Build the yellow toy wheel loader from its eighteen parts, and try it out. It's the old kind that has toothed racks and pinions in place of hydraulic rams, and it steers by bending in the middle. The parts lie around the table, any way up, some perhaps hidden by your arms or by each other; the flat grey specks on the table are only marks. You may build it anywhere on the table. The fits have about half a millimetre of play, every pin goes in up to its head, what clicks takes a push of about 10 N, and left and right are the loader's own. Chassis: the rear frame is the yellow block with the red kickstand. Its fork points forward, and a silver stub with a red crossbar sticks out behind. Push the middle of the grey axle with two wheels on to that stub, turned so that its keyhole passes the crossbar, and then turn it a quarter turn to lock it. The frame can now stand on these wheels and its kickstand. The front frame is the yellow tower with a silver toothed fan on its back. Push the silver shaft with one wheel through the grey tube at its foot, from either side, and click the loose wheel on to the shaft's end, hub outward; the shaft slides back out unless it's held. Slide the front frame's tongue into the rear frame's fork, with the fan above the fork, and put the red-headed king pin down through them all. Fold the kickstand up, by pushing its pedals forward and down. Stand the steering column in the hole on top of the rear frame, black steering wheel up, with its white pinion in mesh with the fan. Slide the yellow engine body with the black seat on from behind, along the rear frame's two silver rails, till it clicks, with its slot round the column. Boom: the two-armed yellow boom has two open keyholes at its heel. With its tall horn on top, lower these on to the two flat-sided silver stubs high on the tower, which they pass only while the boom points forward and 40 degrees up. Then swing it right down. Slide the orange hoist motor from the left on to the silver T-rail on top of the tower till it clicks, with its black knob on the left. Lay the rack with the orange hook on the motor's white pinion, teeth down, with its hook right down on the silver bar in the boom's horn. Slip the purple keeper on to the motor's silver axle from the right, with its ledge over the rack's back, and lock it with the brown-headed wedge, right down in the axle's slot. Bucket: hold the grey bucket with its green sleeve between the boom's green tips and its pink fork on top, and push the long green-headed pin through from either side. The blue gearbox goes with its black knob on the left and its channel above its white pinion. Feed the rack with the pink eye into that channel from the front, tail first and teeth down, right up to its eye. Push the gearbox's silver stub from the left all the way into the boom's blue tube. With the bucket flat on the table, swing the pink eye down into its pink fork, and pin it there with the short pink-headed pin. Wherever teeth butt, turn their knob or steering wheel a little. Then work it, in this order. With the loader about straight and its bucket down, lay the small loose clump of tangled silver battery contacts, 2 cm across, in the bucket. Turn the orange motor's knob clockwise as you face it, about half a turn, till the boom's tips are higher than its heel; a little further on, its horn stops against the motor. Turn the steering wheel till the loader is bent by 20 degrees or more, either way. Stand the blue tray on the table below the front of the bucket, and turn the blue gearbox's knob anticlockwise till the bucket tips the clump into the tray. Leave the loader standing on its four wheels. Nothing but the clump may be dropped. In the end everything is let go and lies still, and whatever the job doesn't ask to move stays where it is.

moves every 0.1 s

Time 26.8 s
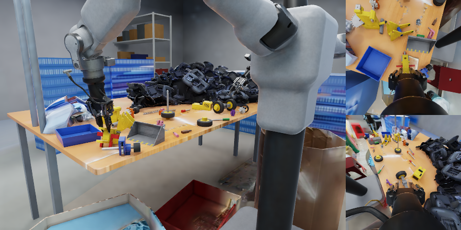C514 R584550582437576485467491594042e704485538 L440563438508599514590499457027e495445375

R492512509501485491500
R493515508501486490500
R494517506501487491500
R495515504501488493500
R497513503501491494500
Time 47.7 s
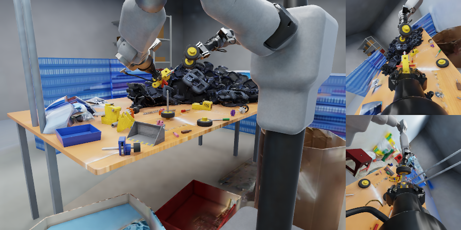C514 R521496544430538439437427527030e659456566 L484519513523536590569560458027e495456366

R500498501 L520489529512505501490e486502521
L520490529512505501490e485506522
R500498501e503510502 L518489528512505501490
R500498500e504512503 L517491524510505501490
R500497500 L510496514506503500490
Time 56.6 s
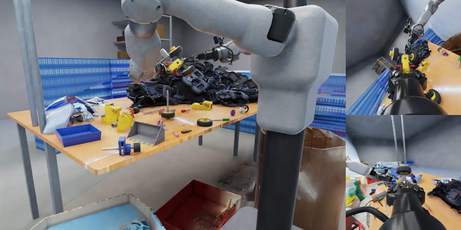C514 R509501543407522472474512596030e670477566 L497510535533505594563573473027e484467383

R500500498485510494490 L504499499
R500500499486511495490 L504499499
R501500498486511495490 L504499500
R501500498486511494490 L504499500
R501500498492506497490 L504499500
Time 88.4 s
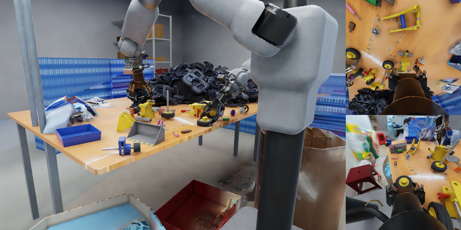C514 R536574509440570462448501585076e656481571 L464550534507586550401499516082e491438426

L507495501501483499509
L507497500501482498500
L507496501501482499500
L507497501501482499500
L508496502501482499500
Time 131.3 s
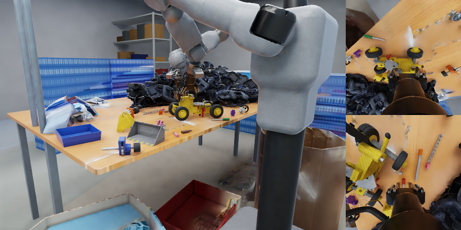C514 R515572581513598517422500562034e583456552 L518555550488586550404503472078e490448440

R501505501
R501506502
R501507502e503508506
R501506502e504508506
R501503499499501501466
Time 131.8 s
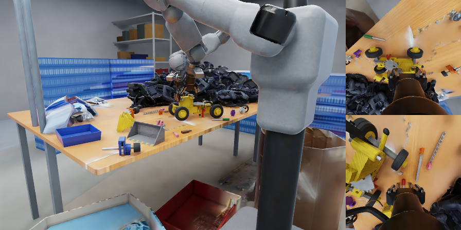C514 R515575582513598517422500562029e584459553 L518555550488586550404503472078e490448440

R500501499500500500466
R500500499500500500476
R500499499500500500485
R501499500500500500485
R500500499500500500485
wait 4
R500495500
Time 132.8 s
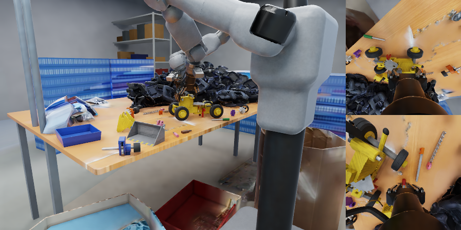C514 R515575582513598517422499562015e585458553 L518555550488586550404503472078e490448440

R500490500
R500480499497501504490
R501473498495503507490
R503471496492505511490
R503474490490505514490
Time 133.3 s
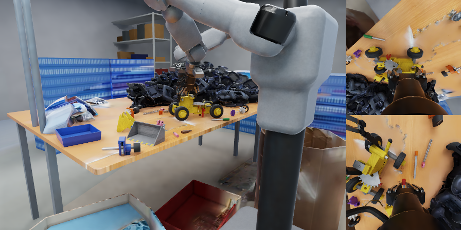C514 R515564581501600509425495566015e596453558 L518555550488586550404503472078e490448440

R507477488489505515490
R507477484489505515490
R507477482489505515490
R508476482489505516490
R508476481489505516490e553496508
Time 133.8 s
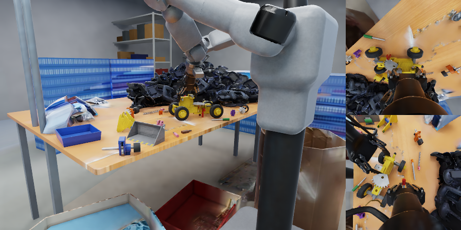C514 R518552574473596491436489576015e624451567 L518555550488586550404503472078e490448440

R508476480489505515490e550497504
R510477481490505514490
R510477482489506515490
R508476480489505516490
R508476480490505516490
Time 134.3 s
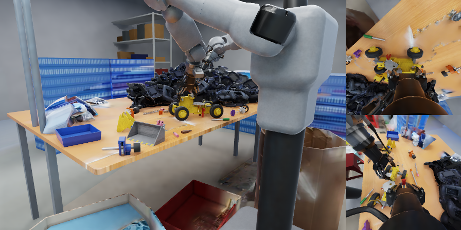C514 R523540566446582479448487584015e650456568 L518555550488586550404503472078e490448440

R509477480490505515490
R509478480489505515490e543517493
R508478481489505516490
R509481482490505515490
R508483483489505515490
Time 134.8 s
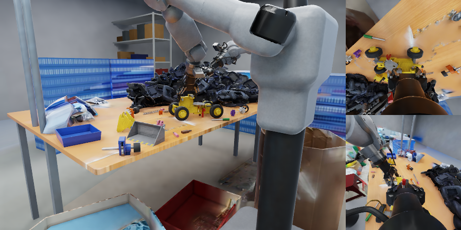C514 R527529558424558473460491591015e671466564 L518555550488586550404503472078e490448440

R508484483489505515490
R508489485489506515490
R507492485489505515490
R506505489490504513490
R504513493491505512490
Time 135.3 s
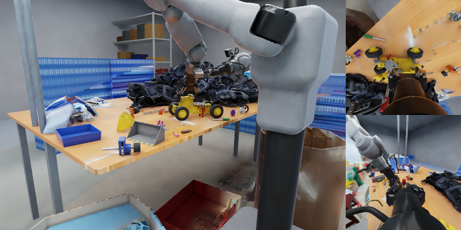C514 R529525553409530473471497596015e683474559 L518555550488586550404503472078e490448440

R503521496494503506490
R502521497
R499516501
R500513502
R501511502
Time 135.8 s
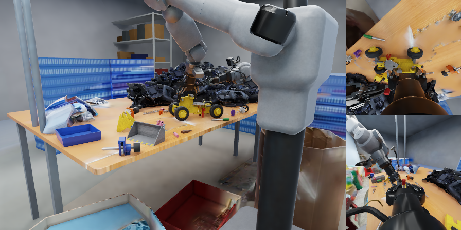C514 R530533552407526473472500596015e681475560 L518555550488586550404503472078e490448440

R500509502
R500509501
R500509501
R500509501
R500507502
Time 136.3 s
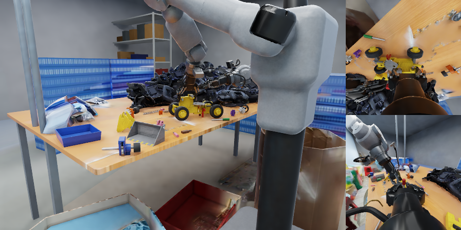C514 R530537552407526473472500596015e679475561 L518555550488586550404503472078e490448440

R501504501
R501502501
hold
hold
R501502502501501499490
R501503503502501499490
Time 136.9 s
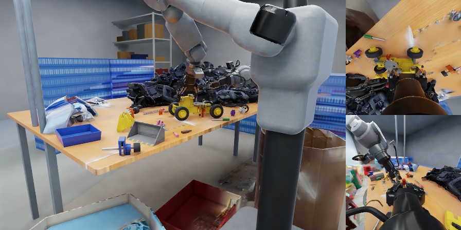C514 R530538552407527474473499596015e679476561 L518555550488586550404503472078e490448440

hold
hold
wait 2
R500503499
R500507499
R500511499
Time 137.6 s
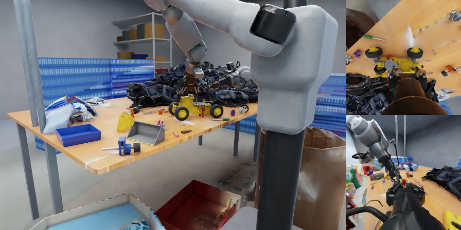C514 R530539552407527474473499596015e678476561 L518555550488586550404503472078e490448440

R500511501
R500511501
R500512501
R500513501
R500513501
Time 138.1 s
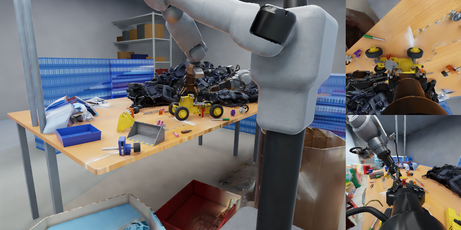C514 R530544552407527474473499596015e676476563 L518555550488586550404503472078e490448440

R501512501
R501512501
R500512501
R500513501
R500512501
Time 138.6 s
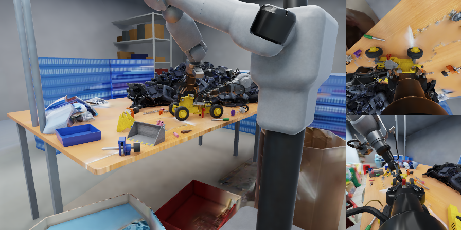C514 R530549552407527474473499596015e673477564 L518555550488586550404503472078e490448440

R500512500
R500511500
R501511500
R501510501
R502511501
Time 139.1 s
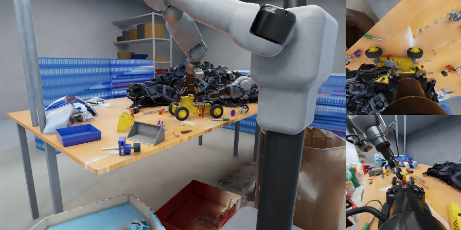C514 R530552552407526474473499596015e671477565 L518555550488586550404503472078e490448440

R503511501
R503511501
R502510501
R502509501
R502507501
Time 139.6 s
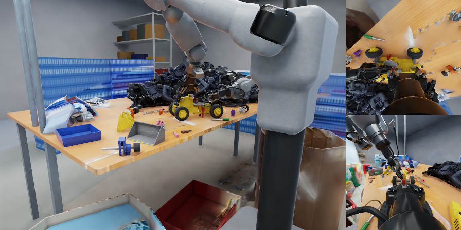C514 R530554552407526474473498596015e670478566 L518555550488586550404503472078e490448440

R502506501
R502506501
R502506501
R502506501
R502505501
R502504501 L500502500
R503502501 L499503500
R502502501 L499503500
R502502500 L499503499
R502502500 L499502499
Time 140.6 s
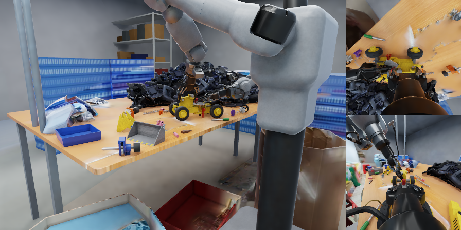C514 R530554552407527474473499596015e670478566 L519555550488585551404503472078e490448440

R501502500 L499502499
R501502500 L499502499
R501502500 L499502499
R501502500 L499502499
R501502500 L499502499
R501502500 L499502498
R501502500 L499502498
R500502500499500500517 L499502499
R499501500499500500517 L499502499
R499500500500500500514 L499502498
R498497500500500501505 L499502498
R498496500 L499502498
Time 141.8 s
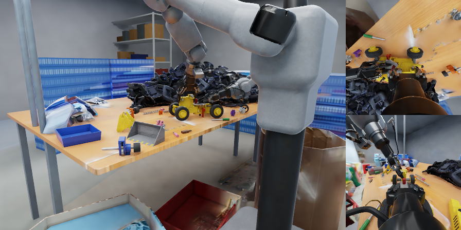C514 R531555553407528474473500596031e670478566 L518555550488585551404503472078e490448440

R498496500 L500502498
R498496500 L500502498
R498496500 L500501498
R498496500 L500501498
R498497500 L499502498
R499498500 L500502498
L500501498
L500501498
L500502498
L500502498
L500501498
L500501498
L500502498
L500502498
L499501498
L499501498
L500502498
L500502498
L500501498
L500501498
L500502498
L500502498
L500501498499500500514
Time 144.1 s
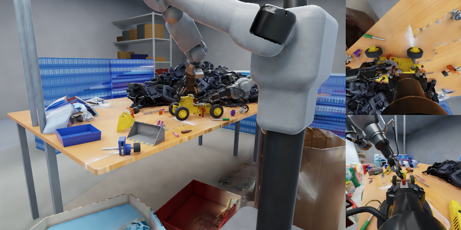C514 R530555553407527474473499596031e670478566 L518555550488585551404503472078e490448440

L500501498499500500510
L500501498499500500509
L501501500
hold
hold
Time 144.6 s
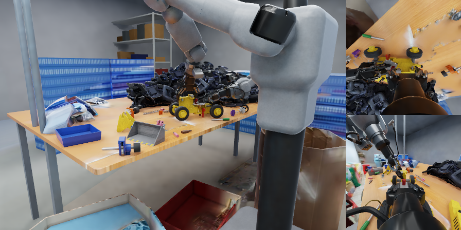C514 R530555553407527474473499596031e670478566 L518556550488586550404503472087e490448440

L502500499
L502500499
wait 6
L501496498
L502493496
R503499501 L501486492
R507497502 L502481490
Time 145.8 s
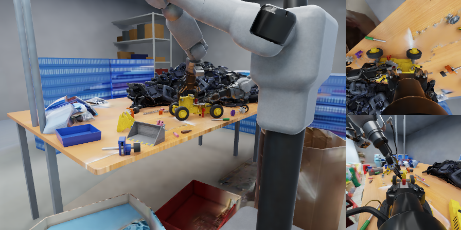C514 R531554553407527474473499596031e671478565 L519553547488586549404503472087e490446437

R516494505 L503475489
R522493505 L504473487
R521493506498499496500 L509473486503500499500
R518493505496498492500 L513474484505500498500
R510490505495497489508 L523491486507500497500
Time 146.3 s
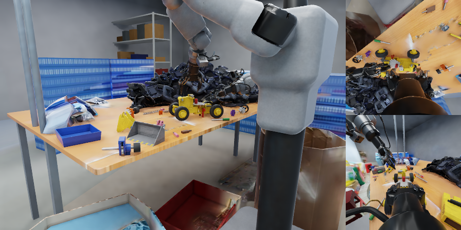C514 R541552555411534471471506596032e681477560 L523541540489584554404506471087e489442428

R505490503494497487508 L531506491508500497500
R500490503496498491506 L528513492505500497500
R500490504496498491500 L526516494505500496460
R502490503494497488500 L528518496507500495460
R499488505496497491500 L525518494504501496460
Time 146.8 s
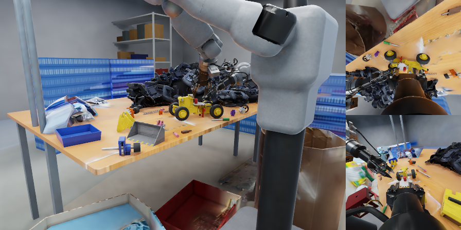C514 R542548556421548462469522592039e680474560 L536547538494577563405516472051e487447429

R499489505496497490500 L524520496504501496460
R500488504493497487500 L526522501507500495460
R497487505496498491500 L522521497504500495467
R497487506496498490500 L515522504502501496484
R498484504492496486500 L509522515504500496500
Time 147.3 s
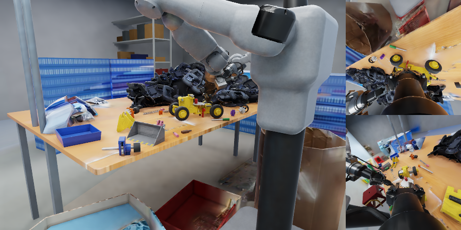C514 R542543556435558452470539587039e672469564 L545556540500571570407525475000e485456434

R490475505492495485500 L504524516502499497500
R486472506493496485500 L500520515
R479472501499498491500 L499510510
R474474499505500496500e472468499 L498504504
R479480494505500498500e478467496
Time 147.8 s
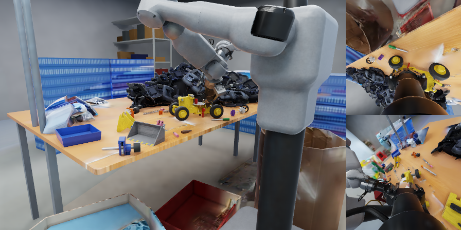C514 R532530556448566446474548584039e654456567 L546562544501571571407527474000e485461440

R479488493511500499500
R477496490517501499500
R479499483518499496500e478466490
R483504484517498493500e470460486
R489512491517498491500
